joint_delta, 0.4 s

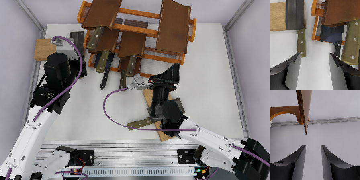R joints 54 81 46 49 63 -101, 328 -139 316, 98 -17 10, -11 -1 99, 30. L joints -14 73 67 -22 -12 -5, 387 243 247, 88 -1 -47, -2 -100 -1, 50. Camera 56 15 885, 31 -2 -95, -1 -100 1

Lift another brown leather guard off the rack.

R526536484578531463500 L580551423629585541501
